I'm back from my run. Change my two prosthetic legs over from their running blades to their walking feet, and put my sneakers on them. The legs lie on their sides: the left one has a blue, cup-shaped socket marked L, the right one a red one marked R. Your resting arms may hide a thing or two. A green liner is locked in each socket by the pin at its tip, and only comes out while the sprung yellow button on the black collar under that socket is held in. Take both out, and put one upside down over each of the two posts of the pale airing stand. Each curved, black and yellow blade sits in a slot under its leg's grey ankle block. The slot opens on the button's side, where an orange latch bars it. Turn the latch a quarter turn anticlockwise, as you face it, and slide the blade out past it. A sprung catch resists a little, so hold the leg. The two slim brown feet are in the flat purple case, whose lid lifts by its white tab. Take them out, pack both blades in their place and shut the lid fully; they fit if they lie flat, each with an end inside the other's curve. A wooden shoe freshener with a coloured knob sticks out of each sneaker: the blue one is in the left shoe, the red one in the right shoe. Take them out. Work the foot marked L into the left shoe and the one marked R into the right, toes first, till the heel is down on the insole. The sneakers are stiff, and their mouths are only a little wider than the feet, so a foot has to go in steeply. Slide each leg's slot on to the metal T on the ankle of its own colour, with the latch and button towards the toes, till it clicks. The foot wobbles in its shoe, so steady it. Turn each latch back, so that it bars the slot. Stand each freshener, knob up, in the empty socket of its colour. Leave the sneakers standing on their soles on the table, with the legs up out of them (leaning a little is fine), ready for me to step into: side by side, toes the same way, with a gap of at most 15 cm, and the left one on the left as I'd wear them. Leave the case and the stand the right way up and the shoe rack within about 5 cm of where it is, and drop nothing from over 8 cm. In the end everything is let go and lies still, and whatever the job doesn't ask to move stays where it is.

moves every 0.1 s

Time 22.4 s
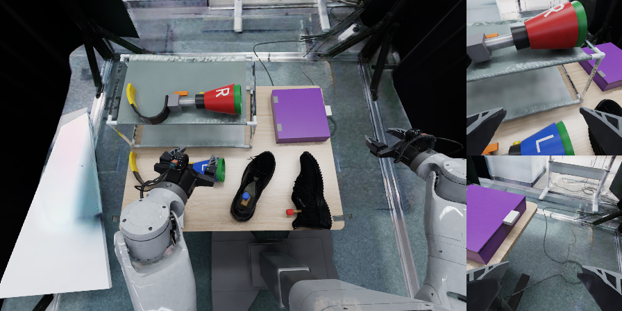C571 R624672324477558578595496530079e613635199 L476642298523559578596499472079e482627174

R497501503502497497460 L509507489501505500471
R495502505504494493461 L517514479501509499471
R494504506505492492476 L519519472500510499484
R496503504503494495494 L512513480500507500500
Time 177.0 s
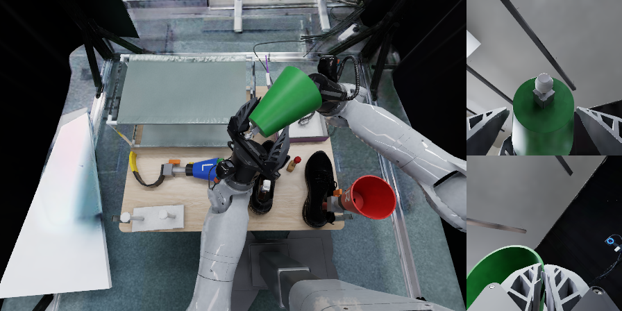C571 R521583311424437484441557558005e617609260 L516581294528412537559486421070e484634192

L500500500500500500489
L500500500500500500489
L500500500500500500489
L500500500500500500489
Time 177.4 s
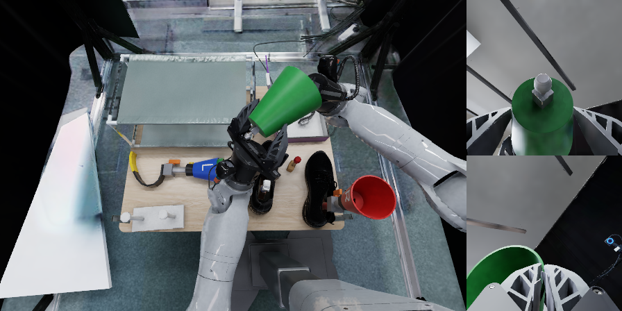C571 R521583311424437484442557558005e617609260 L516581294528411537559486421063e484634192

L500500500500500500494
L500500500500500500494
L500500500500500500494
L500500500500500500504
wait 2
R500500500500500500518
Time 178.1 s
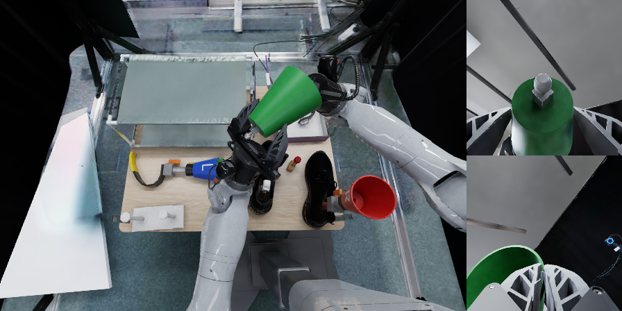C571 R521583311424437484441557558007e617609260 L516581294528411537559486421063e484634192

R500500500500500500518
R500500501500500500512
hold
hold
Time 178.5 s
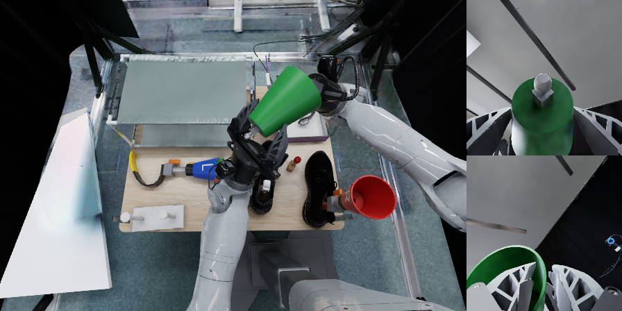C571 R521583311424437484441557558021e617608261 L516581294528411537559486421063e483633191

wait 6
R511497509 L488507495495499504500
R522493517 L476515491490497508500
R521494518 L477514491491497507500
R511497510 L477513490490497507500
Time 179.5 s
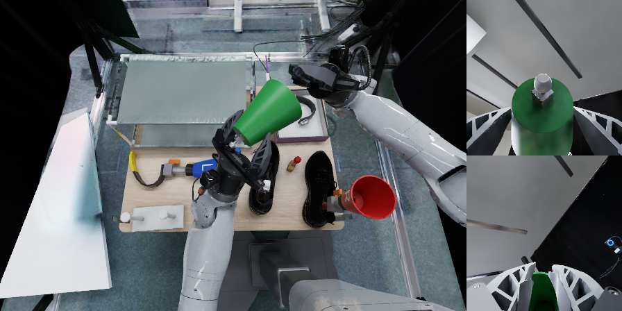C571 R527581316424437484441557557021e618606262 L509586292535419548563482424063e476629182

R503499503 L473515489488497509500
L477513490491498508500
L477513490491498507500e490481475
L473516489489497508500e491477471
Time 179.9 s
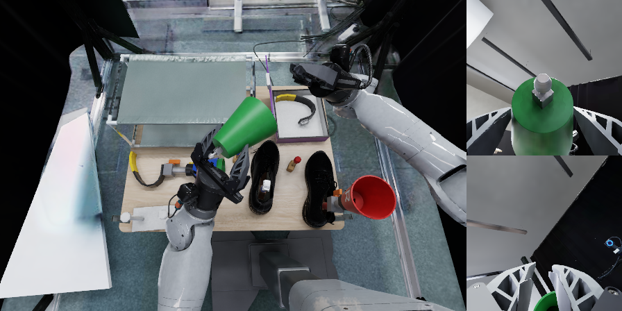C571 R528581316424437484441557558021e618606262 L499593288541432561567478429063e469620171

L476513491491497508500
L477513491490497508500
L473515489488497509500
L477513490491497508500
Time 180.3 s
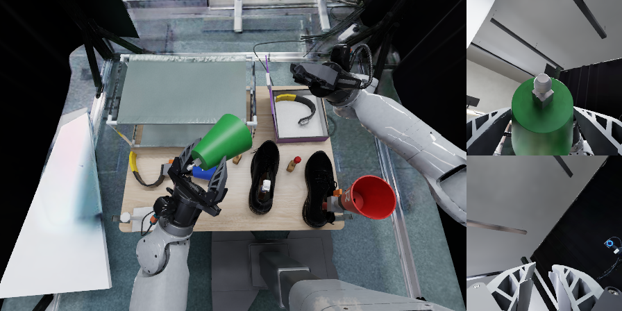C571 R528581316424437484441557558021e618606262 L489599284546447571573476436063e465610162

Re497505498 L477513491491497508500
Re497505497 L474516490488498508500
L477513491490498507500
R498501499 L477513490491497508500e501483487
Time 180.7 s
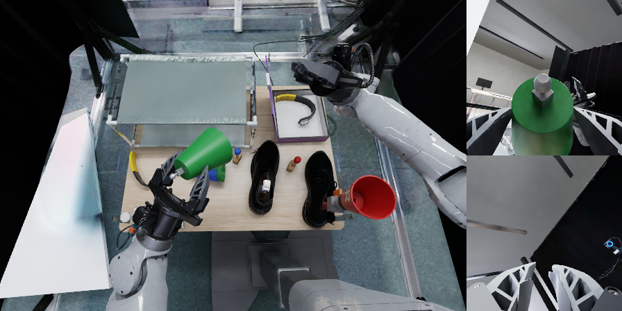C571 R528581316424437484441557558021e617607262 L479605281548463580577475442063e463601156

R498501499 L473516489489497509500e501481487
R498501499 L475513490491497508500
R498501499 L475514490490497508500
R499502499 L473517489488498509500
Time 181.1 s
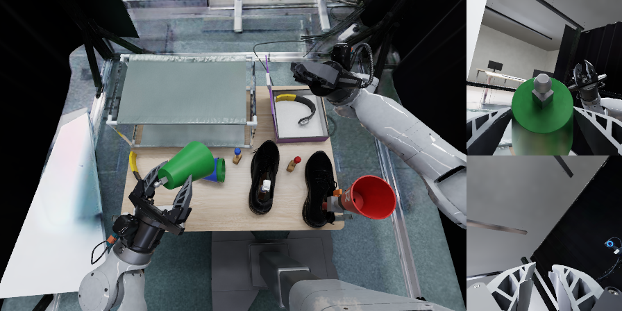C571 R528581316424437484441557558021e617607262 L470611277548481585582476448063e462594152

R499502499 L476514491491498508500
R500501500 L475514491491497508500e503491494
L472517489488497509500e505492493
L474512490491497507500
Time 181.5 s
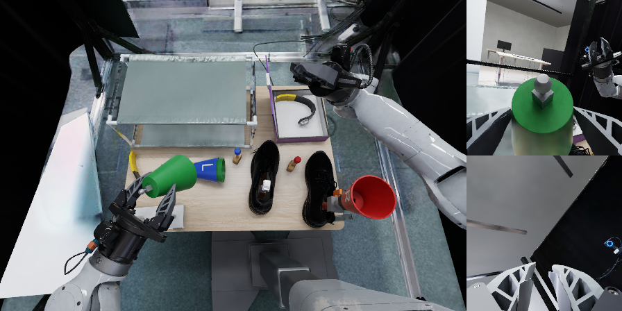C571 R528581316424437484441557558021e617607261 L459618273547500588586479454063e462589149

L475512490491497507500
L472517488488497509500
L475513491490497508500e505502498
L475513491491497508500e507508498
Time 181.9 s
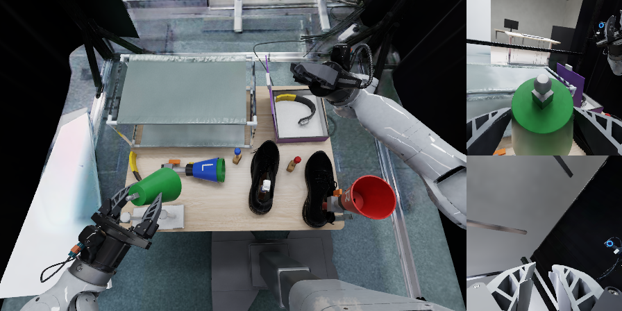C571 R528581316424437484441557558021e617607261 L450625269543519589590482460063e462586148

L471512490491497508500
L475511491491497507500
L476513490490498507500e501503501
L472516488489497509500e501506502
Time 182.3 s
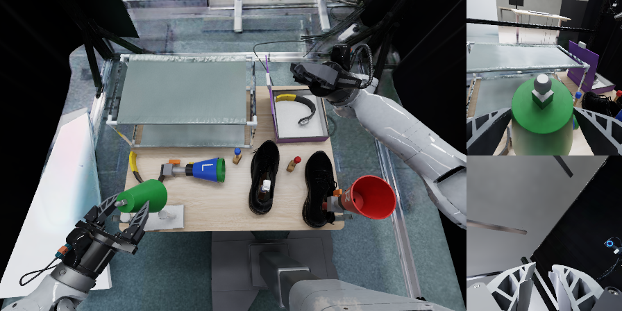C571 R528581316424437484441557558021e617607261 L440632265537536586593487465063e462586148

L473509492493496507500
L475510491492497507500
Re497504498 L474514490490498508500
Re497504497 L476512491490497507500e499507503
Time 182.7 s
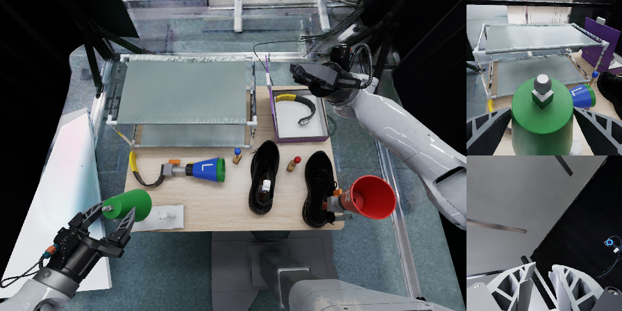C571 R528581316424438484441557558021e617608261 L430637261529551581595493470063e460585149

L486506495494498504500e504514503
L489501498498498503500
L487505495496499503500
L487505495496499503500
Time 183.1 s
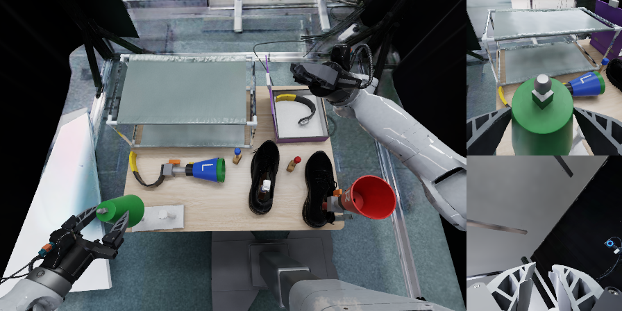C571 R528581316424437484441557558021e617608261 L425640260525558578596496472063e460587150

L489504496496499503500e501507502
L491504496497498503500e503509502
L493500499499498502500
L494501498
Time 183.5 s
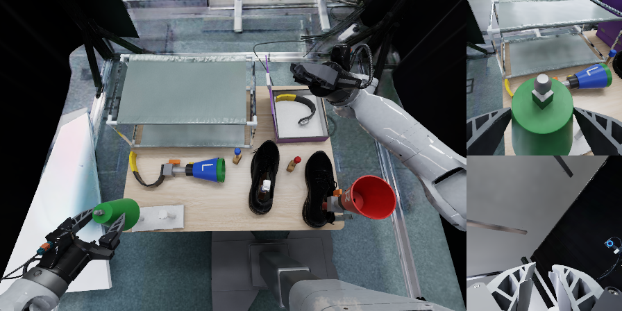C571 R528581316424437484441557558021e617608261 L422642259522562576597498474063e460589151

L494501498498500501500
L494502498498500502500
L495502498498499502500e502506501
L496501498e503507501
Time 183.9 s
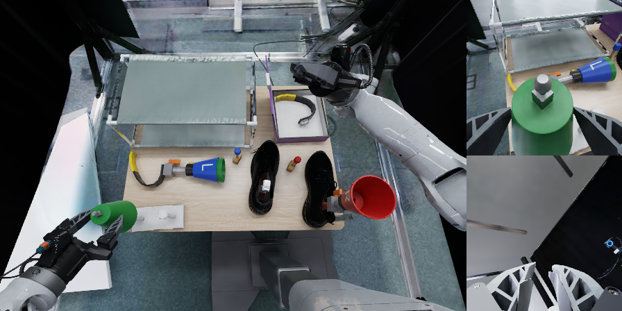C571 R528581316424437484441557558021e617608261 L420643258520564574597500474063e460589151

L498498500
L499498500
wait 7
L500515499
L500530499
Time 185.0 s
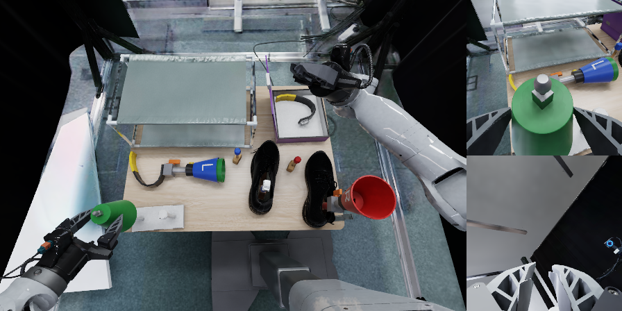C571 R528581316424437484441557558021e617608261 L420646258519564574597501474063e460591152

L500531499
L501530500
L500532501
L501531500
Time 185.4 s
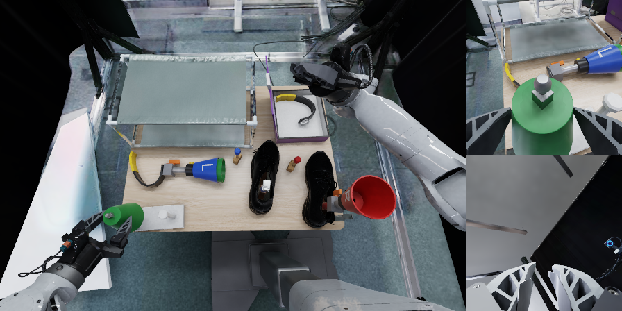C571 R528581316424437484441557558021e617608261 L419658257519564574597500475063e460595154

L501525500
L501521501
L500517501
L500514501
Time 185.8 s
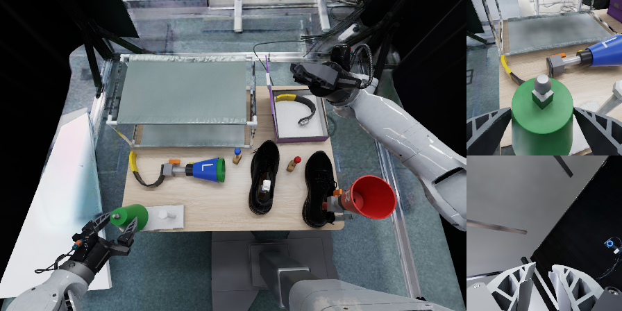C571 R528581316424437484441557558021e617608261 L420666258519564574597500475063e460597156

L500509501
L501508501
L500507501
L500507500
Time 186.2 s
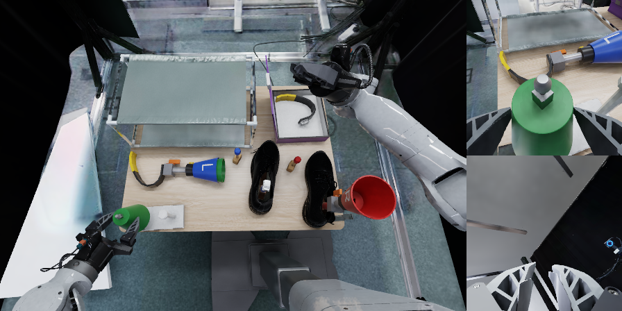C571 R528581316424437484441557558021e617608261 L420669258519564574597500475063e459598157

L500507500
L500507500
L500506501
L500506501
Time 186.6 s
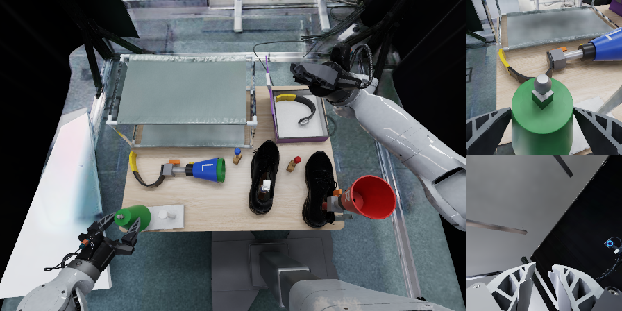C571 R528581316424437484441557558021e617608261 L420671258519564574597500475063e459599157

L500504501500501500515
L500502500500500500515
L501501500500500500510
hold
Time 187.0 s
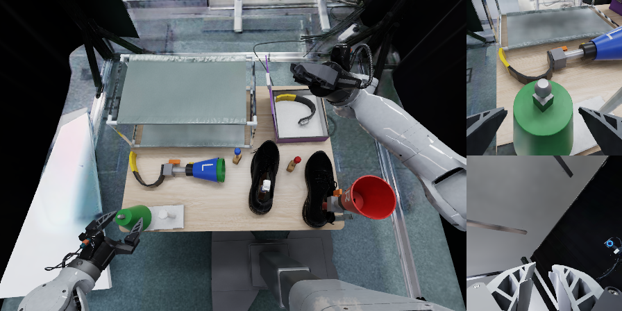C571 R528581316424437484441557558021e617608261 L419672258519564574597500475077e459599157

hold
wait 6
R510503498502503495500 L498487492
R520507497504505491500 L496475484
R529508497504506490500 L492469481
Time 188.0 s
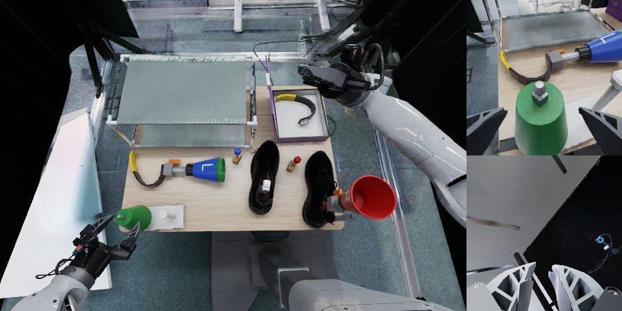C571 R533583315418445486449560562021e624607258 L419666254520564574597499475077e460596155

R518505497503504494500 L494479487
R522506496503505492500 L502480495498503505500
R528509495504507488500 L511475499497507508500
R528507498504506490500 L510477501498506507500
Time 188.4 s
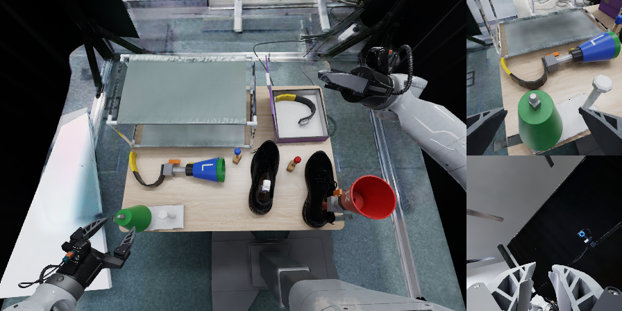C571 R542586314410457491463563568021e637605252 L421657252520567572595505469077e462591151

R526508496504505490500 L514488508497506508500
R530510495505507487500e531491477 L520495517496509511500
R527508497504506490500e525493480 L519495517497508509500e500504502
R527506496504506491500 L520497517497508508495e499506504
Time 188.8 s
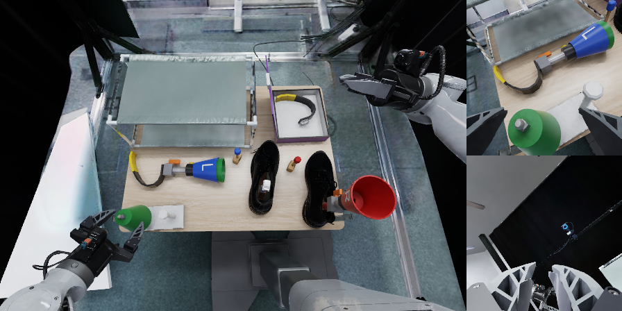C571 R552589313404471496478563574021e648601245 L427655256517573566590516459076e461589150

R531510495505507487500 L523497521497510510495
R527507497504506489500 L520497518497509508500
R526507496504506490500 L522500517497509507500
R531510494505507488500 L524504519495510510500e487502511
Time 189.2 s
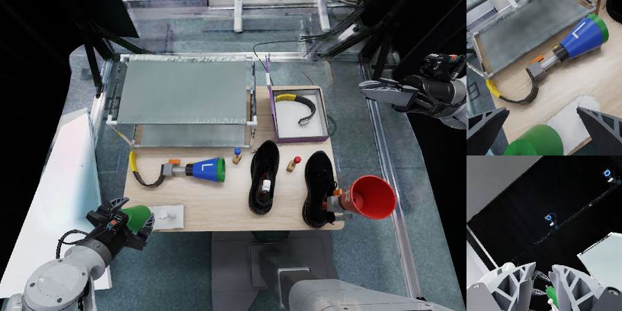C571 R564593311401488504496561579021e657594237 L435655263514579560581525447072e458589153

R527508497504506490500 L522503517496509507500e489504510
R525508496504506490500 L523503519497510506500
R530510495505507487500 L525508520496511508500
R527508497504506489500e514484478 L524506518497510506500
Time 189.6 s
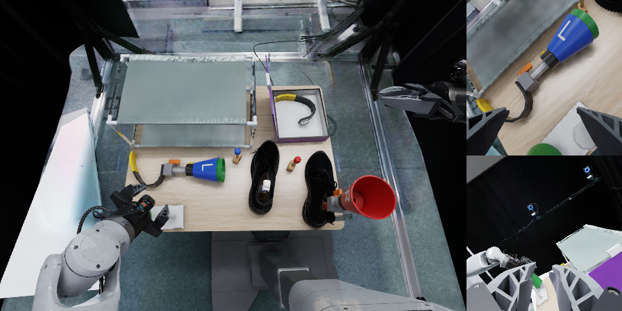C571 R575597309401504513513555583021e664586228 L445658270514583553570530435072e451589159

R512503498501503495500e505495489 L523508517496510506500
R502501498 L524512520495512507500
L522510517496511505500
L519512515495511505500
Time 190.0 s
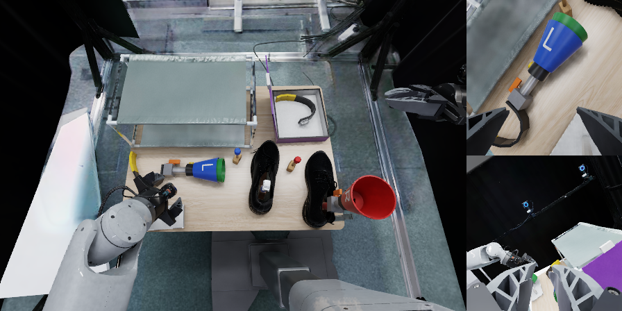C571 R577597309401506515516554582021e666585226 L454662277514588546557531424072e442587170

L520517518494512507500
L516514515496510505500
L515516515494511505500
L516520519492513507500
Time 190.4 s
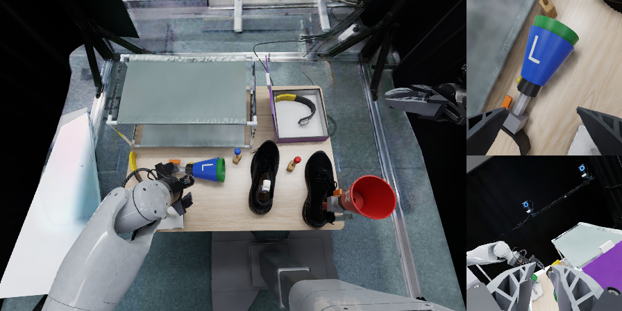C571 R577597309401506515516554582021e666585226 L462669284514592536541528413072e433582187

L510512513495509506500
L504512511495509506500
L502514513493511507500
L498510511495509507500
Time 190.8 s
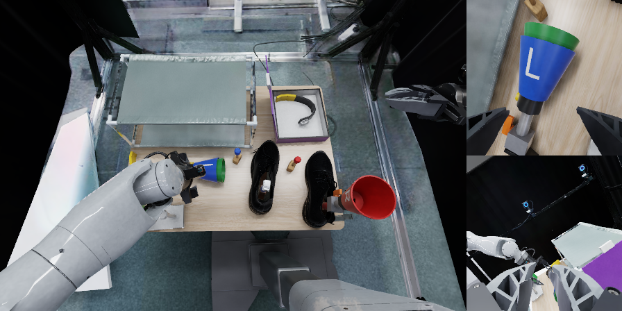C571 R577597309401506515516555582021e666585226 L466673290511595528527524407072e428566213

L499508502497505505500
L500510506494507505500
L499510514491510508500
L498506514495508507500
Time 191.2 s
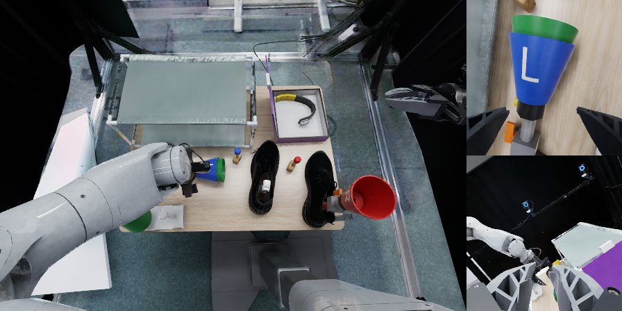C571 R577597309401506515516555582021e666585226 L466677292506598519515518403072e433556233

L497505510494507506500
L494504509492507507500
L495501514494507507500
L497501508497504504500
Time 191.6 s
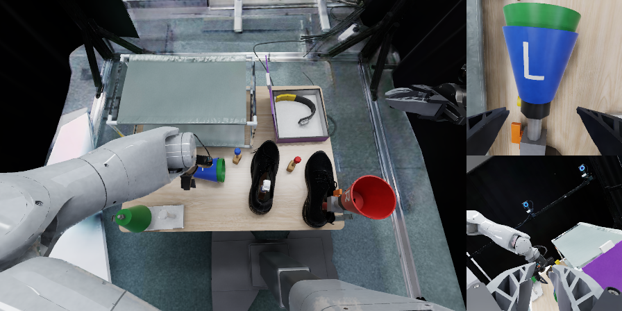C571 R577597309401506515516555582021e666585226 L464679295499600509505509401072e439554244

L497500507497503503500
L496500505496503504500
L497500508497503504500
L497501507497503504500
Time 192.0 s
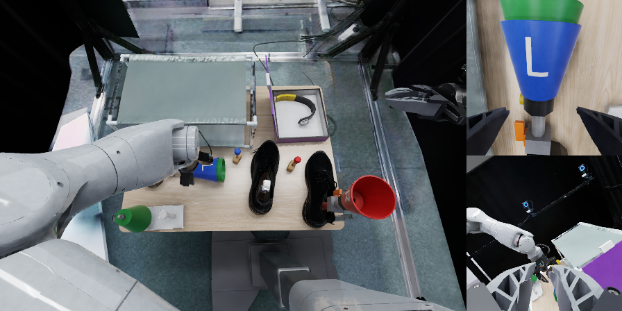C571 R577597309401506515516555582021e666585226 L463679297494600504500504400072e443553249

L497500507497504504500
L497500507497504503500
L498500506498502502500
L499499504e506497507
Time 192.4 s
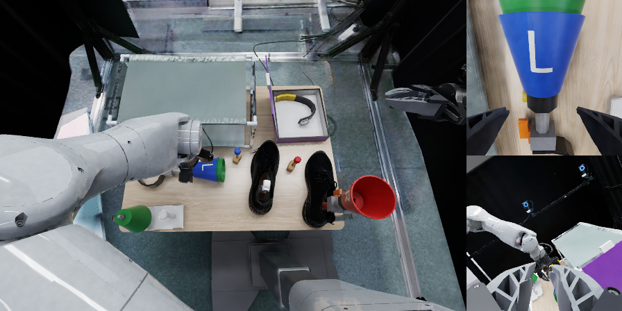C571 R577597309401506515516555582021e666585226 L462680298491600500496500400072e446553253

L501499503e504496504
L499499502
L499499502
L499499502
L499499502
L499499502
L499499502
L500499502
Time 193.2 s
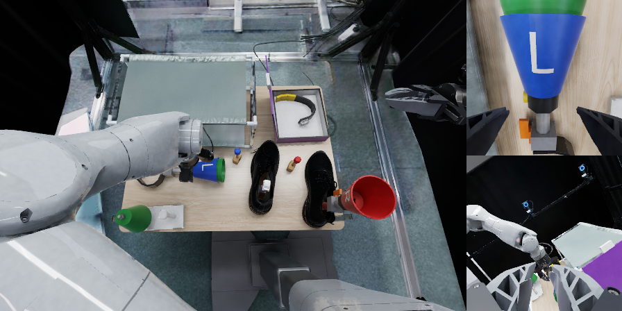C571 R577597309401506515516555582021e666585226 L462679298490600500496500400072e447553254

hold
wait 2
L498511501
L496521501
L497518498
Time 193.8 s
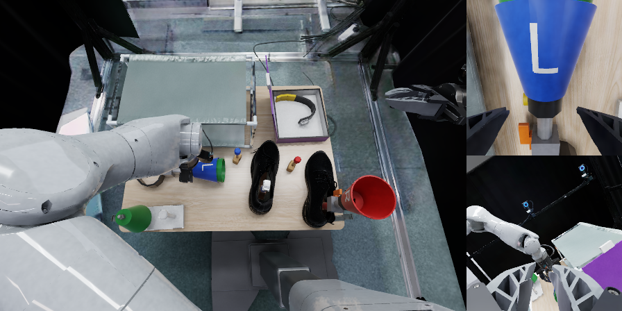C571 R577597309401506515516555582021e666585226 L461684299490599501496500400072e448555255

L499514499
L500514501501499499500
L499514500
L499509499e508501508
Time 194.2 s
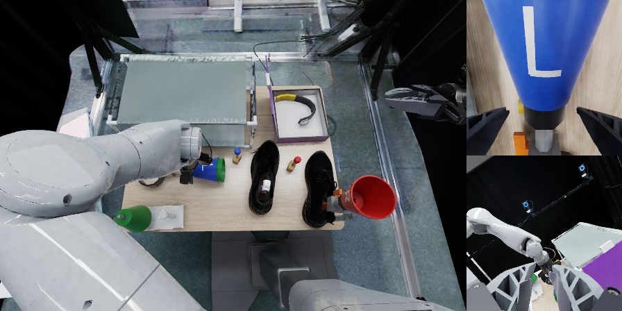C571 R577597309401506515516555582021e666585226 L461689299491600501497501400072e449558257

L500507500e510499510
L497506500
L498507499
L499507498
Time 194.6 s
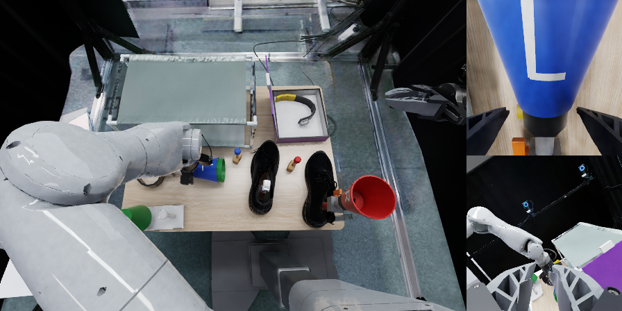C571 R577597309401506515516555582021e666585226 L460692299491600501497501400072e451559259

L500506499
L501506500e509500508
L501506500e510500509
L497503499499501501460
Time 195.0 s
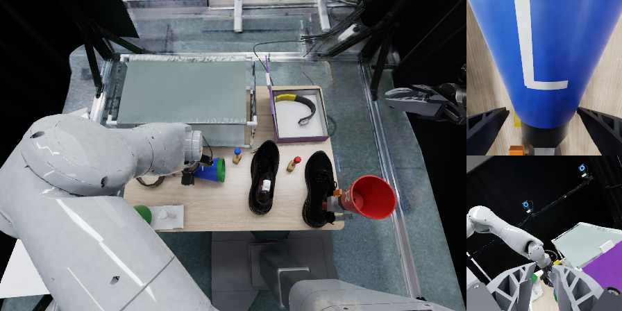C571 R577597309401506515516555582021e666585226 L460694299491600501497501400065e453559261

L498501499500500501460
L500501499500500500460
L500501499500500500460
L500501499500500500460
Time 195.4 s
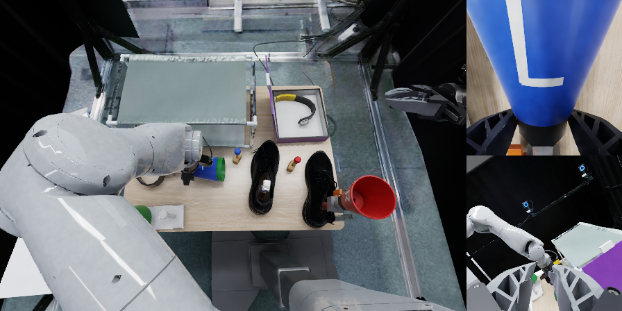C571 R577597309401506515516555582021e666585226 L460694299490600501497501400045e454559261

L500501499500500500460
hold
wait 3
R497498502505499499479 L501486499
R493497503510498498479 L501471499499499499490
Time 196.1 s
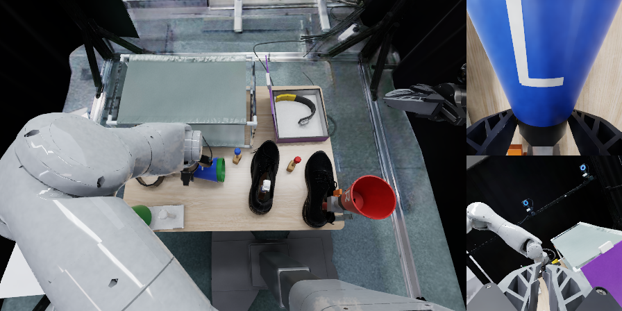C571 R576597309401507514516551585004e665586226 L460691298491600501497500400045e453557260

R491495503513498499492 L501462502
R494496502509498499500 L500473503
R493496502508498498500 L503474502500497497490
R492495504510498498500 L504468500499494495490
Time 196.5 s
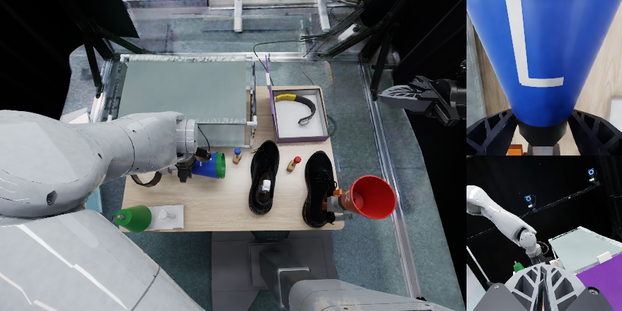C571 R573596310401508513515537592000e664587229 L461679298494600499500499400045e450549256

R491494503512497498500 L505462504500493494490
R493496502508498499500 L504474504500496496490
R493496503508498499500 L505474503500496495490
R492497503511497497500 L508468501499494493490
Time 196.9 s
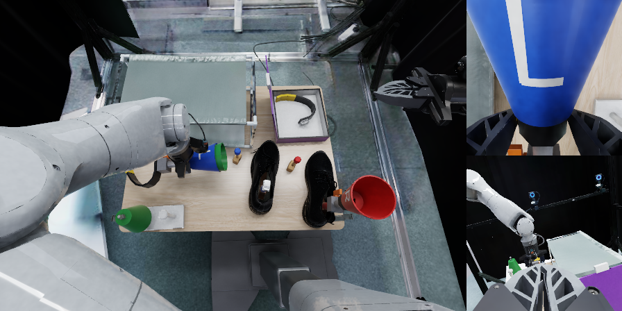C571 R571595311401510511513524596000e663588231 L463667299501600497508497400045e447543250

R491495503512497497500 L508462503500493492490
R494496502508498499500 L505474504501496495490e489494482
R494497502507497498500 L507475501501496494490e488497480
R492498503510496497500 L513469498501495491490
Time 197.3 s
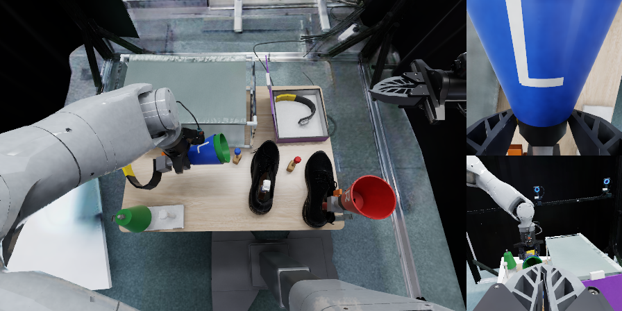C571 R568594312401513508510511599000e661589234 L466656298511599497515496401045e442540242

R490494503512496497500 L514463500502495491490
R493496502507498498500 L509475500501497494490
R494496502507497498500 L511475499502498493490
R492498502510496497500 L514470495502497491490
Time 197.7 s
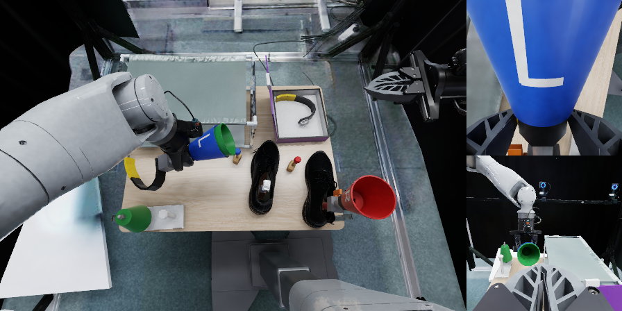C571 R565593313402517506505497600000e660589237 L470644297522598500520495402045e439538233

R491495503512496497500 L517465496503497490490
R494496502508497498500 L512476498502498494490
R494496502507497498500e494505507 L514477497503499493490
R492498502510496496500 L518472493503499491490e487515472
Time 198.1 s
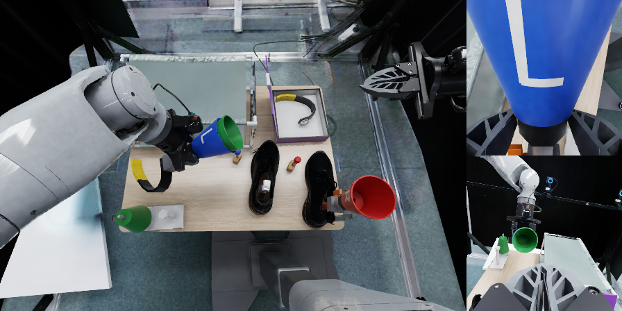C571 R563593314402521504500484599000e658590240 L475634295532595503523496403045e435539224

R491495503511496497500 L521467493504499489490e486519469
R494496502507497498500 L516476497504499492490
R494497502507497497500 L516478496504500493490
R492497502510496496500 L521474492505501491490
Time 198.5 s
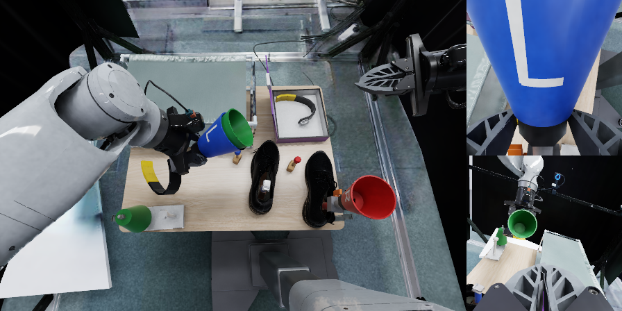C571 R560592315403525502495472596000e656590244 L482624292543590508523498403045e431545214

R491495502511495496500 L525470491506501490490
R494497502507497498500 L517479495504501493490
R494497502507497497500 L518480494505502493490
R493498503510496495500 L524476492507503491490
